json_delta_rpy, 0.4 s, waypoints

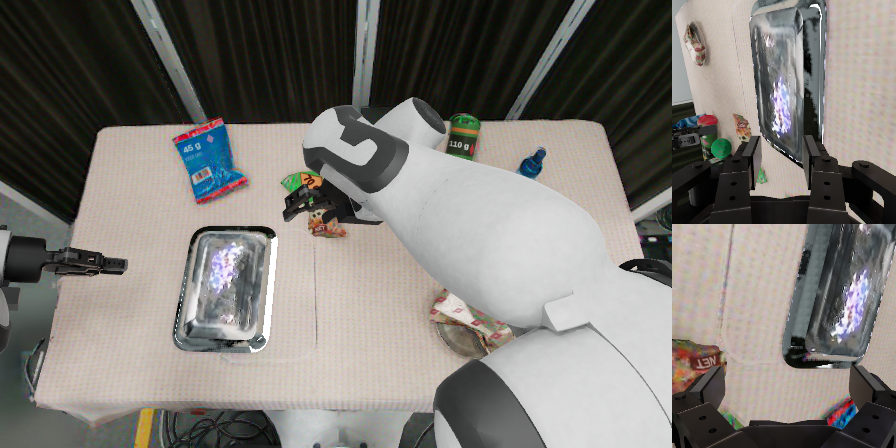R 525 97 103, -16 57 -81, -25 77 59, 85. L 401 434 122, 13 -83 -55, 4 56 -83, 30. Camera 182 29 879, 39 1 -92, 5 -100 1

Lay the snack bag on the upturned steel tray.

{"right": {"position": {"x": 64.6, "y": -9.2, "z": 3.3}, "rotation": {"roll": -8.3, "pitch": -1.7, "yaw": 3.0}}, "left": {"position": {"x": -7.6, "y": 8.3, "z": -2.7}, "rotation": {"roll": 0.5, "pitch": 1.4, "yaw": -1.5}, "grip": 0.36}}
